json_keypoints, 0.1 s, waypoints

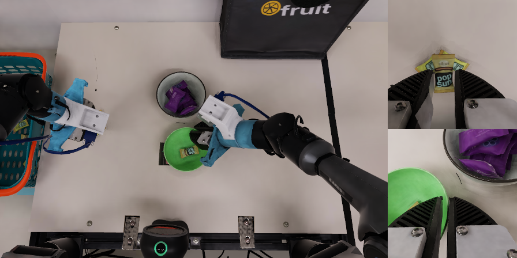R 286 -27 194, 22 64 -74, 85 -49 -17, 7. L 304 243 204, 7 -8 -99, -95 28 -9, 23. Camera 109 -25 847, 27 1 -96, 0 -100 -1
{"right": {"points": [260.2, -103.9, 282.3, 275.0, -20.6, 196.1, 297.7, -33.7, 191.5]}, "left": {"points": [295.6, 253.0, 323.2, 284.0, 248.9, 201.9, 324.9, 236.8, 206.0]}}

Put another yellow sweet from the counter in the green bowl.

{"right": {"points": [261.8, -103.6, 282.8, 278.4, -21.8, 196.0, 295.5, -31.5, 192.4]}, "left": {"points": [267.4, 194.0, 350.0, 269.4, 167.1, 232.6, 289.1, 165.3, 235.1]}}
